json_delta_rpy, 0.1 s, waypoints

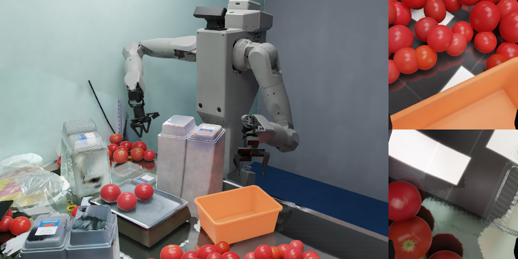R 338 -287 192, -2 20 -98, 92 40 6, 89. L 501 478 262, 62 46 -64, 60 -80 0, 89. Base. Head 0 54. Camera 1649 1142 913, -73 -60 -34, -64 77 0

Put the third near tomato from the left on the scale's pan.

{"right": {"position": {"x": -1.2, "y": -1.8, "z": -1.4}, "rotation": {"roll": 0.6, "pitch": -1.0, "yaw": 0.0}, "grip": 1.00}, "left": {"position": {"x": 0.0, "y": -0.1, "z": 0.8}, "rotation": {"roll": 0.2, "pitch": -0.2, "yaw": -0.2}}, "base": {"forward": 0.0, "left": 0.0, "turn_left": -0.1}}
